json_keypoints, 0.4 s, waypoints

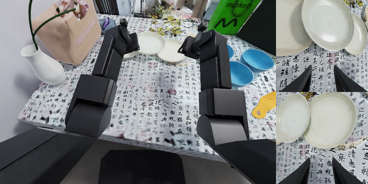R 689 -198 114, 53 30 -79, -9 -91 -41, 40. L 712 39 115, 47 -40 -79, -9 -91 41, 40. Base. Camera 218 24 543, 50 0 -87, 0 -100 0
{"right": {"points": [625.1, -234.6, 208.8, 691.9, -170.9, 126.4, 686.7, -225.8, 101.9]}, "left": {"points": [656.0, 87.4, 209.0, 709.5, 11.9, 126.8, 715.0, 66.7, 102.2]}, "base": [0.0, 0.0, 0.000]}

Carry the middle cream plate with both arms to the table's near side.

{"right": {"points": [625.1, -234.7, 208.9, 691.9, -171.3, 126.4, 686.8, -225.7, 102.1]}, "left": {"points": [656.0, 87.4, 208.9, 709.5, 12.1, 126.7, 714.9, 66.4, 102.2]}, "base": [19.8, -3.7, 0.013]}
